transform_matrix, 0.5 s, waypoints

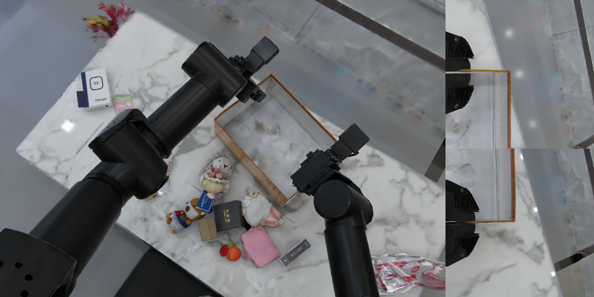R 551 -31 93, 43 -13 -89, -29 -96 0, 3. L 631 245 92, 43 -13 -89, -28 -96 0, 5. Camera 185 57 1122, 24 16 -96, 55 -83 0
right matrix: 0.856 -0.288 0.429 0.551 -0.256 -0.958 -0.132 -0.031 0.449 0.004 -0.893 0.093; gripper: 0.003
left matrix: 0.858 -0.282 0.430 0.631 -0.252 -0.959 -0.126 0.245 0.448 0.000 -0.894 0.092; gripper: 0.005

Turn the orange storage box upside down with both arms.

right matrix: 0.853 -0.289 0.434 0.567 -0.260 -0.957 -0.126 -0.035 0.452 -0.005 -0.892 0.115; gripper: 0.000
left matrix: 0.861 -0.262 0.436 0.645 -0.232 -0.965 -0.122 0.242 0.453 0.003 -0.892 0.114; gripper: 0.000
